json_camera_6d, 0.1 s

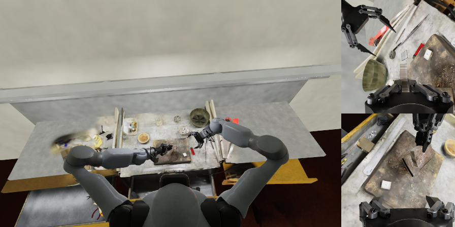R 150 224 1231, -51 49 70, -51 -83 22, 88. L 14 250 1230, 72 -6 69, -19 94 29, 14. Camera 1258, -2 -63 -78
{"right": {"position": [0.150, 0.224, 1.231], "rotation": [-0.693, 0.248, -0.677, -0.509, -0.833, 0.216], "gripper": 0.088}, "left": {"position": [0.014, 0.250, 1.230], "rotation": [0.663, 0.339, -0.668, -0.190, 0.938, 0.289], "gripper": 0.014}}

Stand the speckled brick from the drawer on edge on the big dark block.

{"right": {"position": [0.188, 0.222, 1.273], "rotation": [-0.826, 0.008, -0.564, -0.270, -0.883, 0.384], "gripper": 0.089}, "left": {"position": [-0.009, 0.241, 1.247], "rotation": [0.746, 0.046, -0.665, 0.008, 0.997, 0.078], "gripper": 0.000}}
